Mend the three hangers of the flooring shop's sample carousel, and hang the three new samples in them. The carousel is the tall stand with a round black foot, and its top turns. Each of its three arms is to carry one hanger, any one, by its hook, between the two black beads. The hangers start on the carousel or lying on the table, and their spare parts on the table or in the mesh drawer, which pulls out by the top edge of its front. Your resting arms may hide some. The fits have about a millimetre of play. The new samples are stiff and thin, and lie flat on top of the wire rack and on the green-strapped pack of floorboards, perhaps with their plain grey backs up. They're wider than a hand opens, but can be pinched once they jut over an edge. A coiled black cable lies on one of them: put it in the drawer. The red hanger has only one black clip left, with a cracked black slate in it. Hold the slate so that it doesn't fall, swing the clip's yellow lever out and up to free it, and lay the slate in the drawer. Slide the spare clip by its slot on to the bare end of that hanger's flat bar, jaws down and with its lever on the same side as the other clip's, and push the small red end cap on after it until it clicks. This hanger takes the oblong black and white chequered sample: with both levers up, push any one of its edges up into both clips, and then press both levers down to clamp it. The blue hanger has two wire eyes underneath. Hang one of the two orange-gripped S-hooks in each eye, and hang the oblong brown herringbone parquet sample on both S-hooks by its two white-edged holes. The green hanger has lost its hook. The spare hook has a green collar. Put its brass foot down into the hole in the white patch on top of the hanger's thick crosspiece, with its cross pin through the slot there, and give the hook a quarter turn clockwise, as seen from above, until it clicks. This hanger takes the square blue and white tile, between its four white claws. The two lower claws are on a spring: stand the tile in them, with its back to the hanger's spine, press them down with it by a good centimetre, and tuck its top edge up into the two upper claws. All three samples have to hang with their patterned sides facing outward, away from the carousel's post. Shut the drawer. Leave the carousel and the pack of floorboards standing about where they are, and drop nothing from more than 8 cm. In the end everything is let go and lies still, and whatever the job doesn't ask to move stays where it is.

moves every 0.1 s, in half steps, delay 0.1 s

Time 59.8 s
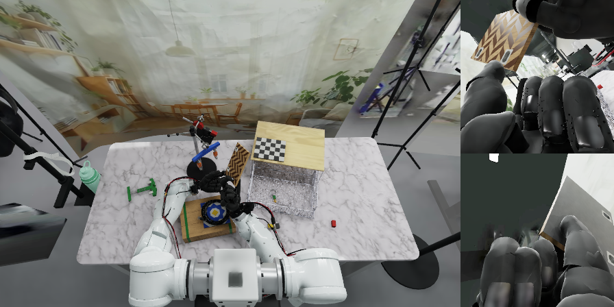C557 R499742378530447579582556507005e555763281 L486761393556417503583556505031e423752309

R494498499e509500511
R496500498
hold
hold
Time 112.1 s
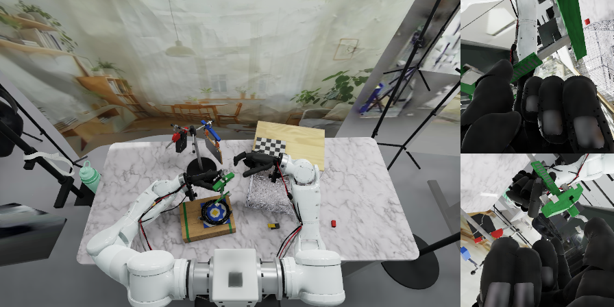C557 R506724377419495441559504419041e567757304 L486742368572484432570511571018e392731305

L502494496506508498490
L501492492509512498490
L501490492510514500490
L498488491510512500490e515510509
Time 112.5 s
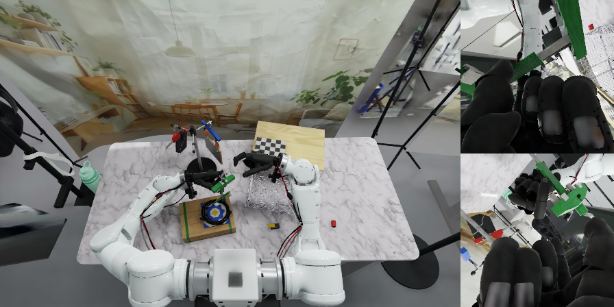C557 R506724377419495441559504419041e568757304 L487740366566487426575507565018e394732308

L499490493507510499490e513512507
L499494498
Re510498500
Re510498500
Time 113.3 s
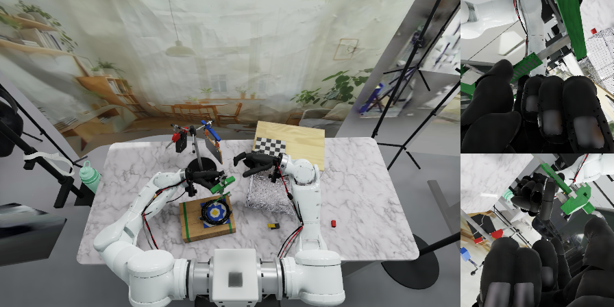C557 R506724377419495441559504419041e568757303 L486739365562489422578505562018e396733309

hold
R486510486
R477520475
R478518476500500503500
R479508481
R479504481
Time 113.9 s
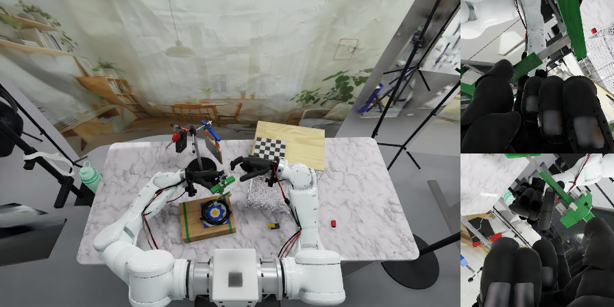C557 R502727373419495442558504419041e567759300 L486739365562489422578505562018e396733309

R479504481
R486502489
R487500490
R488498492
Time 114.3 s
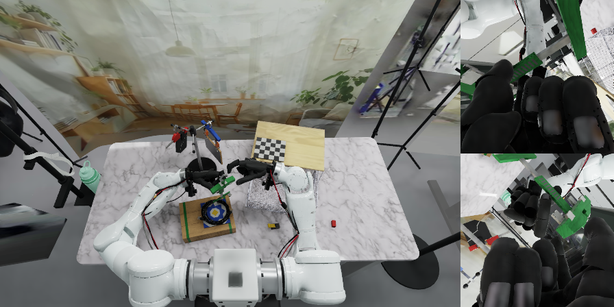C557 R499727370419495442558505419041e566760297 L486739365562489422578505562018e396733309

R487498490
R487498490
R486500489
R491500492
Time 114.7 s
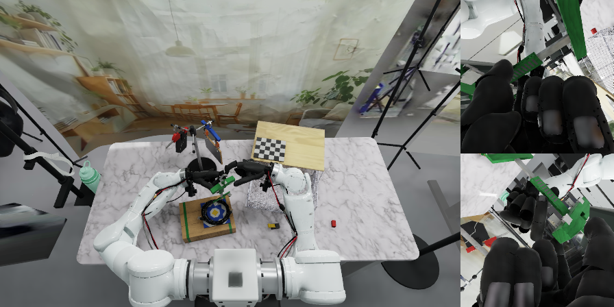C557 R497727369419495442558505419041e565760296 L486739365562489422578505562018e396733309

R496500495498500501460
R499498498500500500460
R499498498500500500488
R500500500500500500488
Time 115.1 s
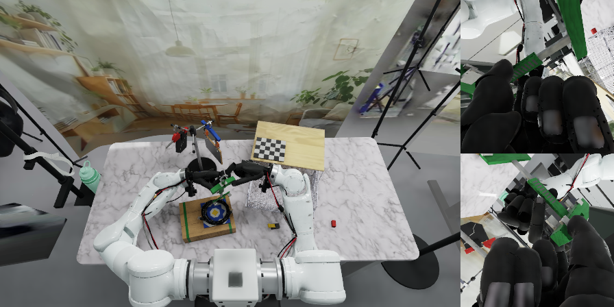C557 R496727368419495442558504419015e565760296 L486739365562489422578505562017e396733309

R500500500500500500488
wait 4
L502500499500500500518
L502500499500500500518
L500500500500500500511
hold
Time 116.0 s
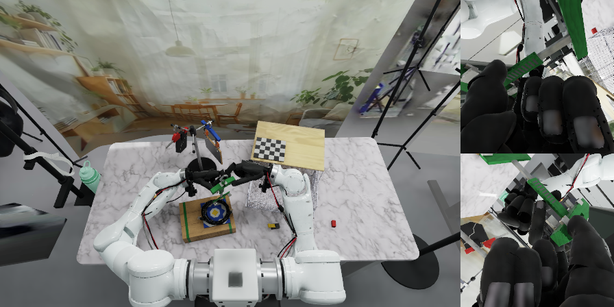C557 R496727368419495442558504419015e565760296 L486739365562489422578505562029e396733309

hold
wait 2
L483504524
L464506547
L472502541
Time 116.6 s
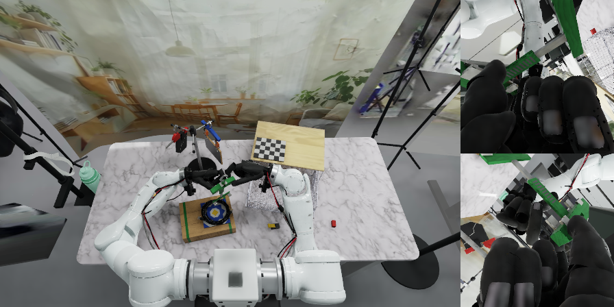C557 R496727368419495442558504419015e565760296 L483740369562489422579505562029e397733311

L469502538506494501500
L457506542507490499500
L465504536504492499500e511510504
R494516512496506488490 L468504524510482502500e492510478
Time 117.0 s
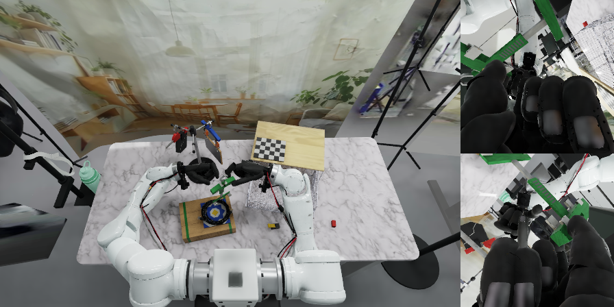C557 R496727368419495442558504419015e565760296 L476741377566492425576503565029e397732312

R490532523491514474490 L463504517517470502500
R487538534493518472490 L449506510517466502500
R486540543497518474490 L450508505515466503500
R489526527497510484490 L469506500510480502500
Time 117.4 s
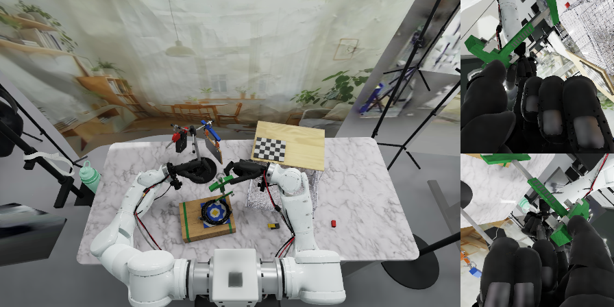C557 R494735375412508452547490412015e565760297 L467742380582501442558495581029e393733304

R487524531499512493490 L472506497507484502500e488510460
R481536546502518493490 L467506501508478504500e488510453
R475538549501518492490 L460508502507476502500
R467532548502518499490 L460510499508476504500
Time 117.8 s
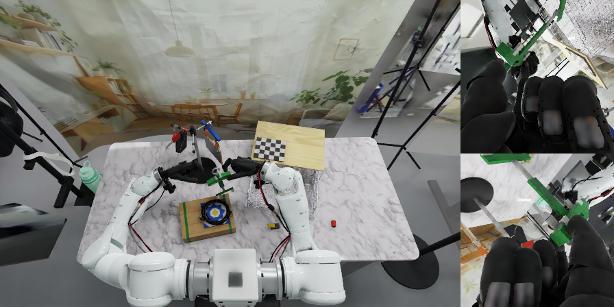C557 R491742384408514463536488407015e563760298 L461743381589506455546492589030e389733295

R459528548505518503490 L459512500509476505500
R457530542504518505490 L458512498507476505500
R451526538503518507490 L456514500505476506500
R441520535503516510490 L453516499503476507500e491496451
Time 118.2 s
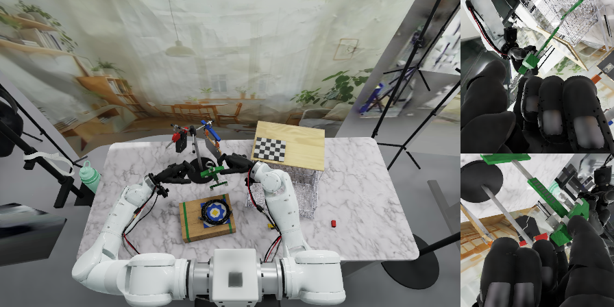C557 R483747394403512478522493403015e556760298 L452745381595512472529487595030e385731286

R439518529503514510490 L455514498505476506500e492498452
R435514525503514513490 L453514499505476506500
R431508520501514514490 L452518501503476510500
R430508515500512513490 L452516501503476510500
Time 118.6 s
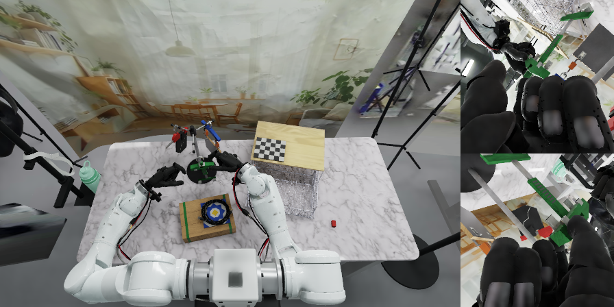C557 R470749400401504489511497401015e547760298 L442748382598519490513485598030e383728277

R458506508501506507490 L446518500502472512500
R486504501e502498506 L437524502500470516500
Re512500506 L458518498499480511500
L462516500498482510500
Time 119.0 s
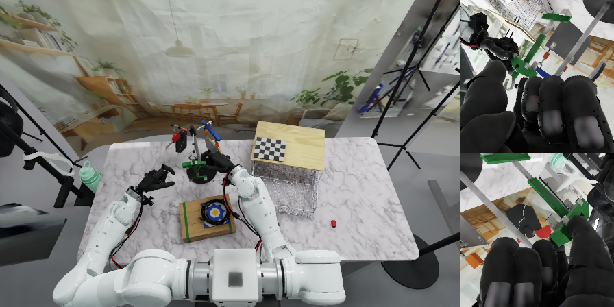C557 R464750402400501492508498400015e543759297 L431752383596527509496484599030e380724270

L458516503497480513500
L458514503499482514500
L479508499501490507500e502498483
L483508501499490506500e503502485
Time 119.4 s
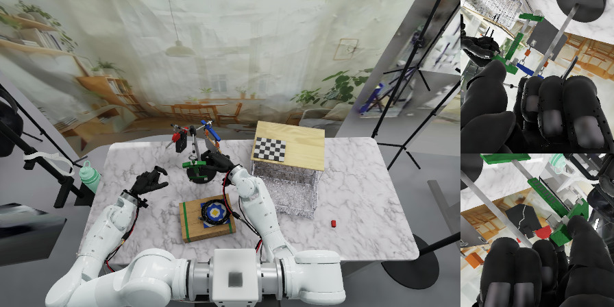C557 R464750402400501492508498400015e544759298 L424754384592535520485484598030e379721267

L481508502498490507500
L480506501499490506500
L483506501499492506500
L487506500498494504500
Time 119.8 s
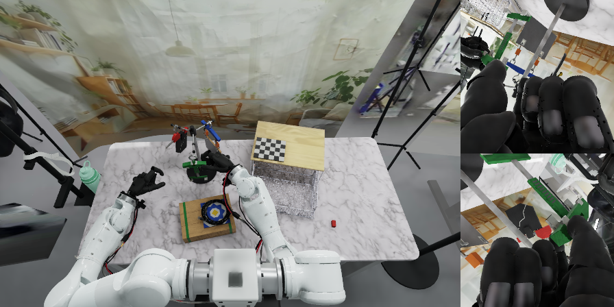C557 R465750402400501492508498400015e544759298 L420756385588539526479484596030e379720264

L488504502498494504500
L488504502498494504500
L488504502501494504500
L493502501
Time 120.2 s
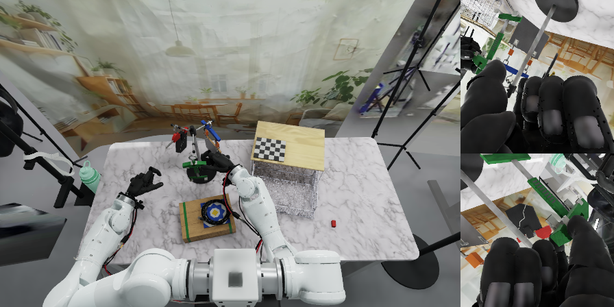C557 R465750402400501492508498400015e544759298 L417757385586542530475484595030e379720263

hold
hold
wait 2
R502502519501496502490
R505504537501492502490
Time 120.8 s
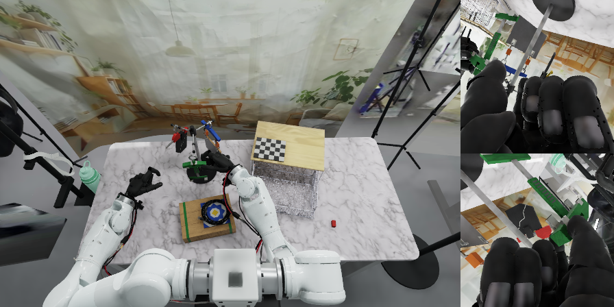C557 R464750402401500490510498401015e544759300 L417757385585542530474484595030e380720263

R508504548
R504502543
R500500526
R498500520
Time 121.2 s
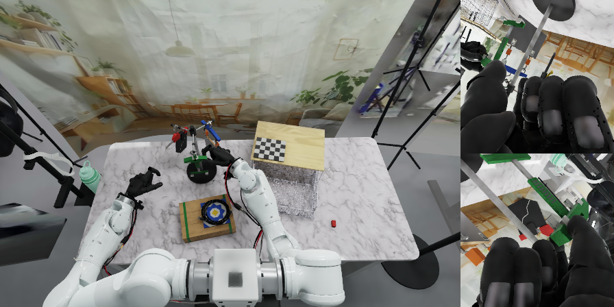C557 R465751410401501488512498401015e544756307 L417757385585542530474484595030e380720263

R495500519
R497500518
R497498515
R499500511
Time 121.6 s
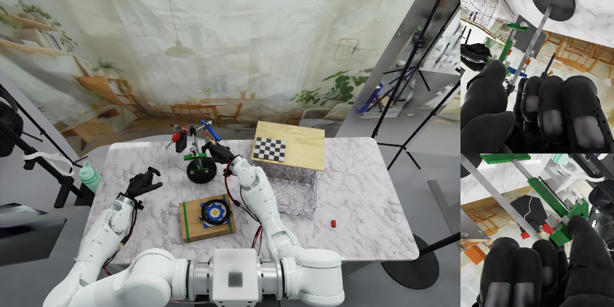C557 R465751414401501488512498401015e544755310 L417757385585542530474484595030e380720263

R498504507
R498510504
R498514501
R498508501
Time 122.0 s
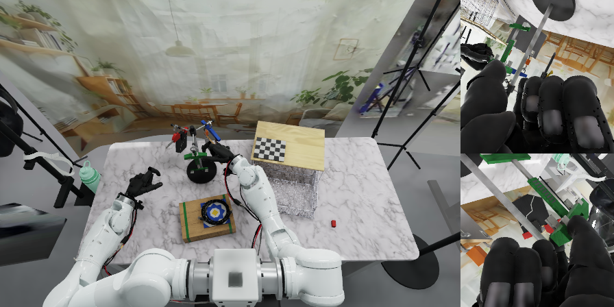C557 R465752415401500488512499401015e543754311 L417757385585542530474484595030e380720263

R499506498
R499506498
R499506498
R499506498
R499506498
R499506498
R500504500
R500504500
R500504500
hold
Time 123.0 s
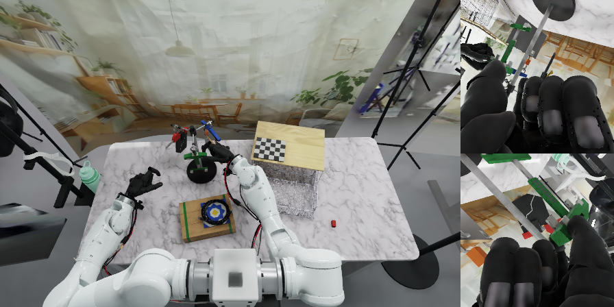C557 R464752415401500488512499401015e543754311 L417757385585542530474484595030e380720263

hold
hold
hold
R500502500500498500522
R500502500500498500522
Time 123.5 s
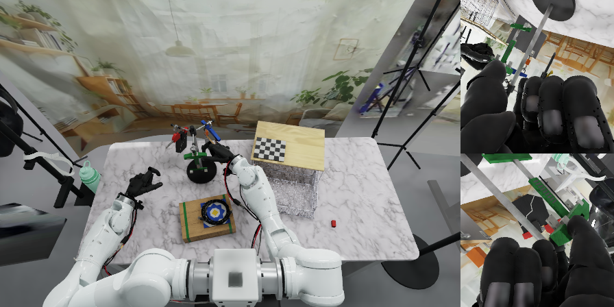C557 R464752415401500488512499401016e543754311 L417757385585542530474484595030e380720263

R503500500501500502515
R501490502
R500492500
R500494500
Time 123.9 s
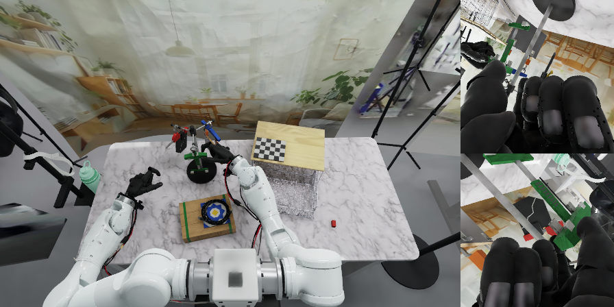C557 R464753415401500488512499401031e543754311 L417757385585542530474484595030e380720263

R500494500
R530496502
R561496505502500499500
R559500506
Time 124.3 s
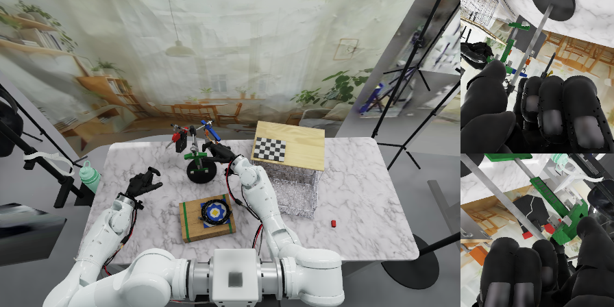C557 R470752415401500487513499401031e546754310 L417757385585542530474484595030e380720263

R546512483507492489500
R543526460512484483500
R536524468510488487500
R523526461512486483500
